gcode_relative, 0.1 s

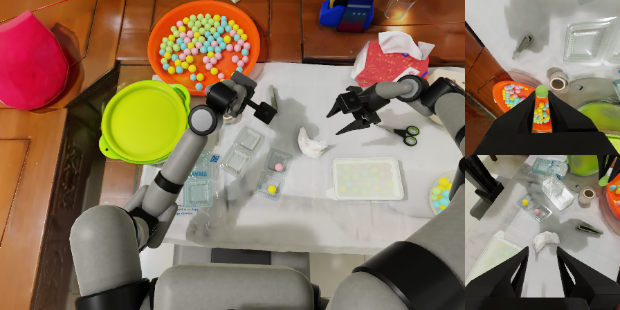R 402 -236 146, -28 61 -74, 91 42 0, 49. L 476 14 127, 32 -10 -94, -79 52 -32, 22. Camera 86 -13 907, 28 5 -96, 4 -100 -4

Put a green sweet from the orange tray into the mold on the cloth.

T1 G91 G1 X0.0 Y0.0 Z0.0 A0.0 B0.0 C0.0 S50.5
T2 G91 G1 X-21.4 Y-18.4 Z-3.1 A1.0 B2.6 C-3.4 S18.2
